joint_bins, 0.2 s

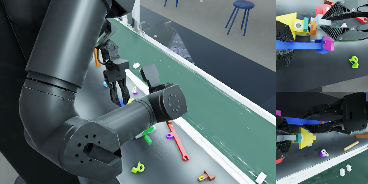R joints 40 -26 2 -121 23 3 63, 167 -120 126, 8 70 -71, 99 -11 0, 12. L joints -15 33 -81 -131 -15 73 -33, 125 -42 92, -3 -42 -91, -100 8 0, 16. Camera -169 -601 717, 42 62 -66, 83 -56 0

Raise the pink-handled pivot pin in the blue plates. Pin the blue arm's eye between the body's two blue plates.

129 128 127 125 128 129 129 0 127 128 128 125 128 130 127 0
